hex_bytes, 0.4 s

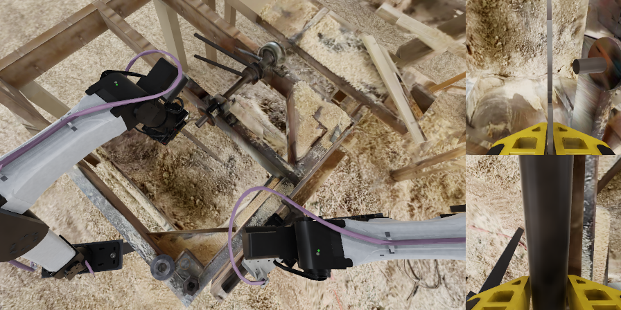R 129 612 -38, -8 100 -6, -70 -1 72, 26. L -121 578 249, 17 97 19, 64 -26 73, 2. Camera 722, 5 96 29, 100 -5 0

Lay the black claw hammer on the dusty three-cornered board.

8387F95988057FA800FFF8007FC7F880B800806FFF
